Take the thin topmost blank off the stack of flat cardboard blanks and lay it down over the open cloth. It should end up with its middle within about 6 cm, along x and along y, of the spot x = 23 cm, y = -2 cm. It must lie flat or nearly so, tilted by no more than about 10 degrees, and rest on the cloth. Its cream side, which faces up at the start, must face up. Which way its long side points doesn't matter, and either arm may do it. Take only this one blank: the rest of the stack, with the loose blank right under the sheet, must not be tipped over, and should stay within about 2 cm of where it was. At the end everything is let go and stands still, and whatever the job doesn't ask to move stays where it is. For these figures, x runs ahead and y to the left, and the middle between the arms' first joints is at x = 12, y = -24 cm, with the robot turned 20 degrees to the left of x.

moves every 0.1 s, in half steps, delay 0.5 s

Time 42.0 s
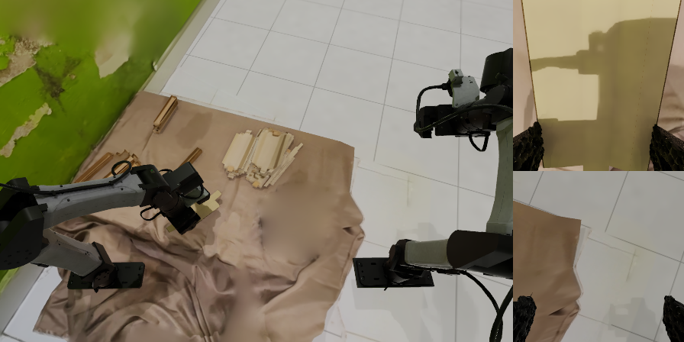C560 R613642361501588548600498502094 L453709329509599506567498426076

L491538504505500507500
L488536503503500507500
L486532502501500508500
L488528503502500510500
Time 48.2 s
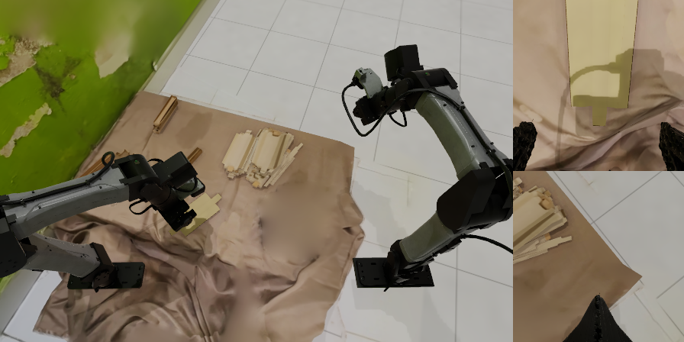C560 R574665391469586541582502558000 L451695329508599509566502425093

R414526554514458512500
R413530552512458512500
R412532553512458512500
R430520539509466511500
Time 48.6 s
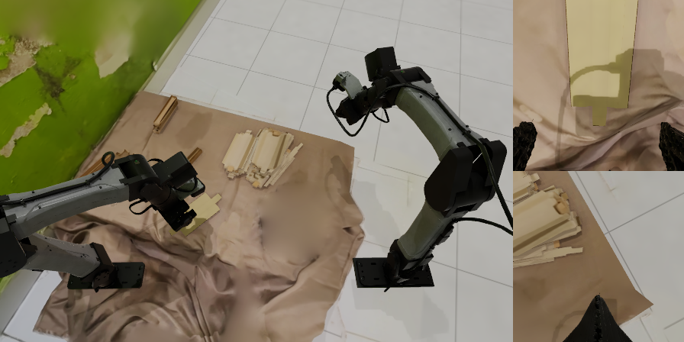C560 R565672397462586535572503570000 L451695329508599509566502425093

R430522534508468509500
R428526535508470509500
R418538542508466509500
R431536527504472509500
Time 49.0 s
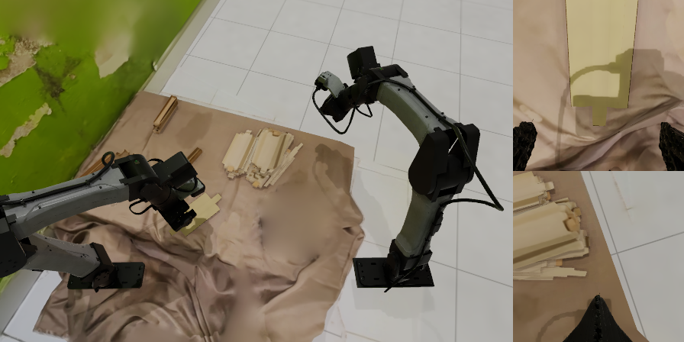C560 R555679405454584530559503581000 L451695329508599509566502425093

R435542526504476509500
R433540526504480509500
R428538535504480509500
R426546531504484509500
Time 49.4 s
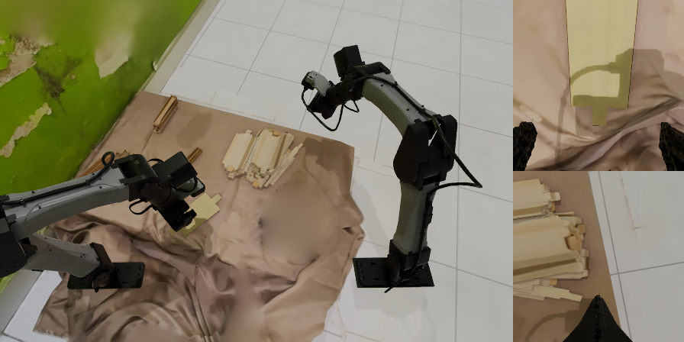C560 R545684412449582526546501589000 L451695329508599509566502425093

R434548524501488508500
R445544515499492507500
R453528518501494508500
R459524515501496508500
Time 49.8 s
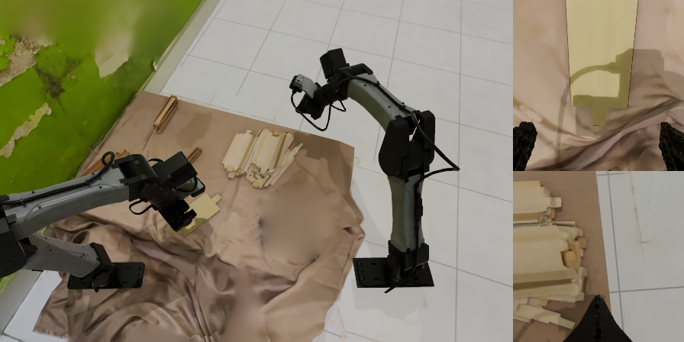C560 R539691416447581523540500592000 L451695329508599509566502425093

R464522513501496508500
R466522512501496506500
R467524510499496507500
R466524508499498507500
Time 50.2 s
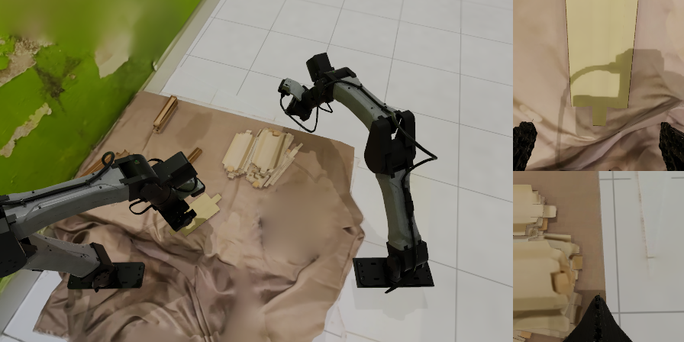C560 R532698420445581520535500594000 L451695329508599509566502425093

R471520504498498505500
R472520505498498505500
R473520507501498506500
R476522504
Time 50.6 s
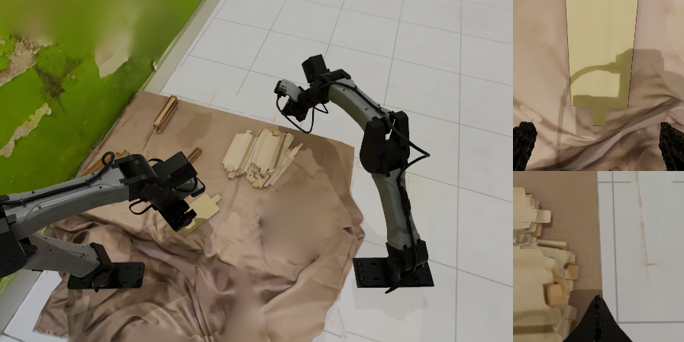C560 R529701422445581521534499594000 L451695329508599509566502425093

R477520501
R480522498
R483524496494498502500
R482524494494498502500
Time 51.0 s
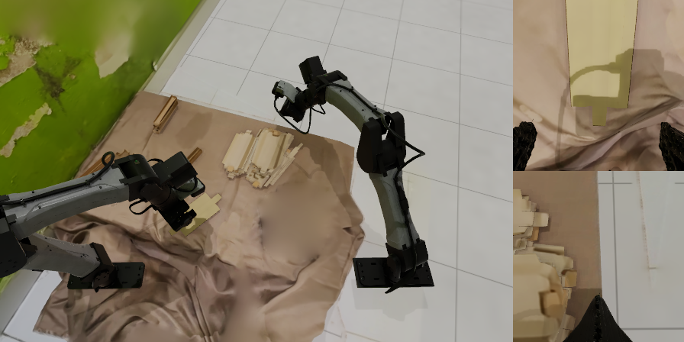C560 R527702423444580521534499594000 L451695329508599509566502425093

R485524495494498502500
R485520495494498502500
R486514497
R488504498
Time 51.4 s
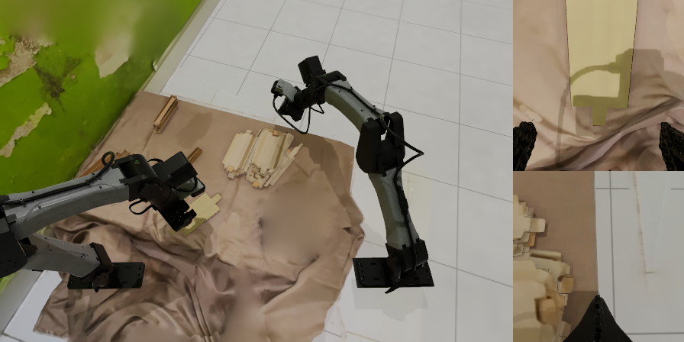C560 R526702423443579522534498594000 L451695329508599509566502425093

R492496497
R495492498
R497494499
R499494498
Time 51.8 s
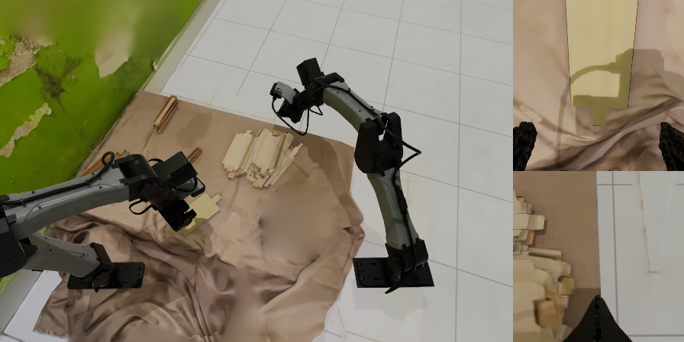C560 R526705423444580521534499594000 L451695329508599509566502425093

hold
hold
hold
R501502497
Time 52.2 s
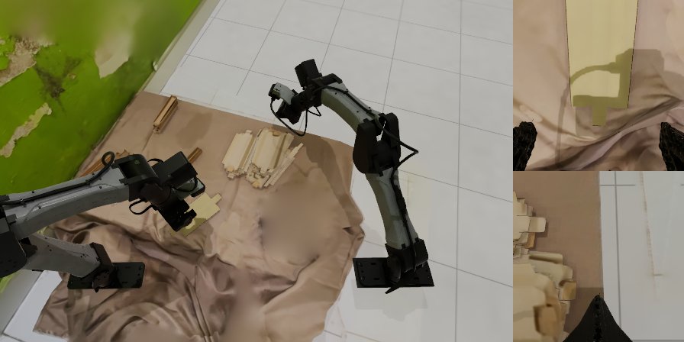C560 R525705423443580520534500594000 L451695329508599509566502425093

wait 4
R501514497
R498524496
R498538496
R495546498
R491544504
R490538507
R491530508505500502500
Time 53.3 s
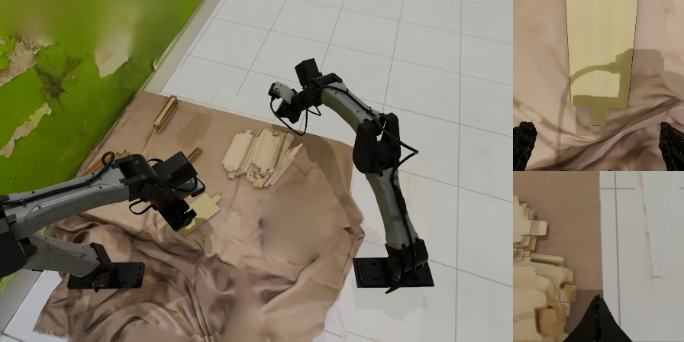C560 R524705423443580520534501594000 L451695329508599509566502425093

R492532508
R494532507
R495536504
R494540502
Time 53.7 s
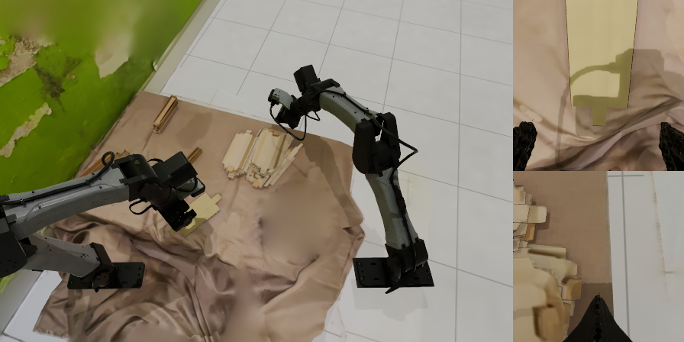C560 R524711421443580518533503594000 L451695329508599509566502425093

R494540502
R494538502
R496536502
R496530502
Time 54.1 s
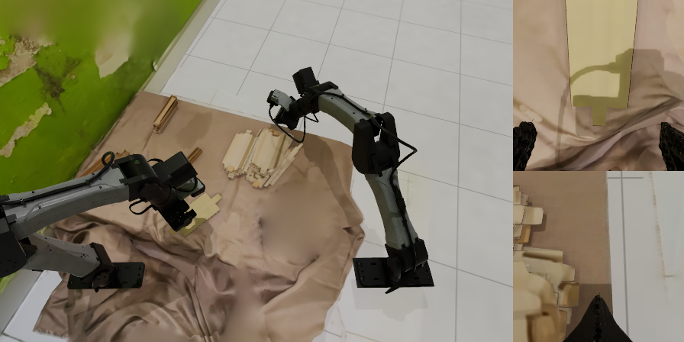C560 R523712422443580519533501594000 L451695329508599509566502425093

R497526503
R497522503
R499522503
R499522503
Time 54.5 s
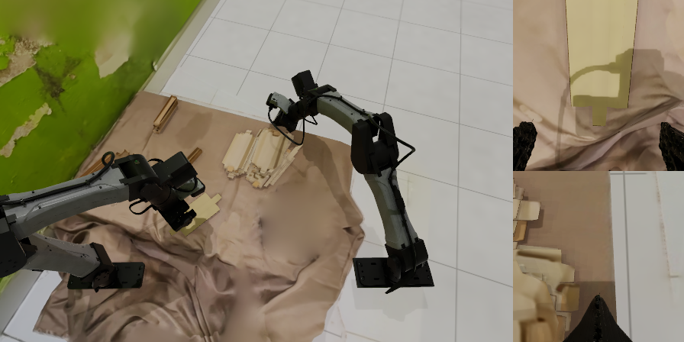C560 R523715421442580519533502594000 L451695329508599509566502425093

R499522503
R499518503
R501512502
R501508502
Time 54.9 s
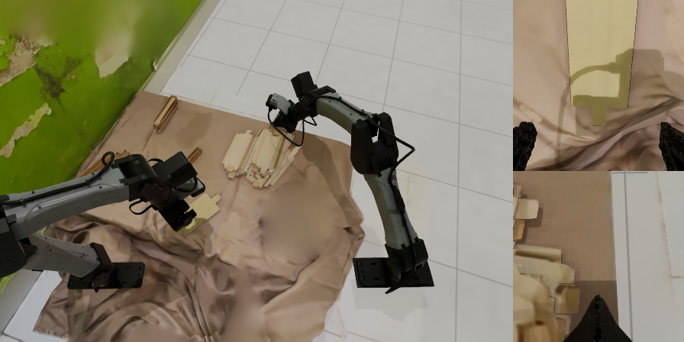C560 R523716421442579519533501594000 L451695329508599509566502425093

R502508499
R504508498
R503508497
R503508497
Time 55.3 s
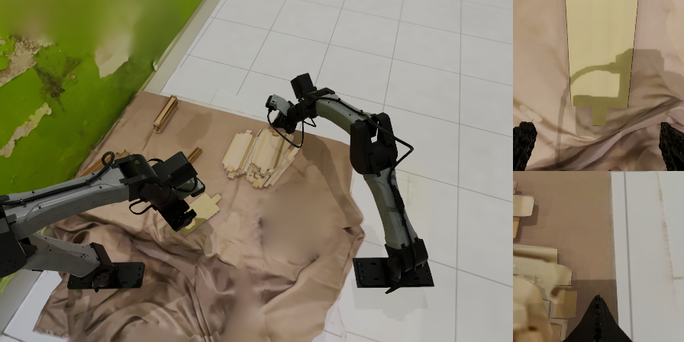C560 R522717422442579520533501594000 L451695329508599509566502425093

R503508497
R503506497
R503506497
R503506497
